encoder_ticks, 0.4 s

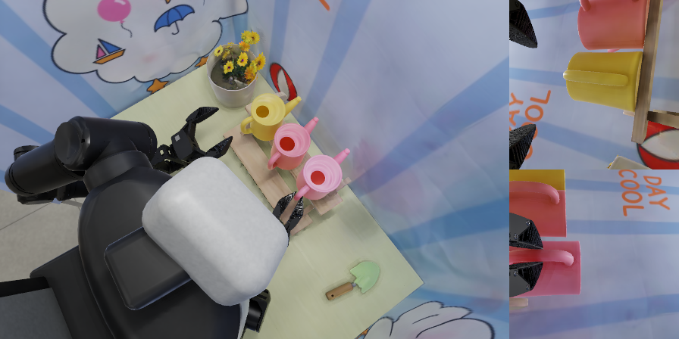R joints 29 -16 32 -99 10 -44 -11, 296 9 218, 85 45 27, 47 -88 -1, 15. L joints 52 19 -5 -100 -161 69 0, 238 280 247, 94 -5 33, 9 99 -10, 92. Camera 133 -48 1047, 12 21 -97, 86 -50 0
2382,1864,2416,922,2161,1542,1920,15,2642,2266,1991,909,214,2833,2045,92

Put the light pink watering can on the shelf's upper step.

2368,1853,2431,923,2168,1550,1902,0,2642,2266,1991,909,214,2833,2045,92
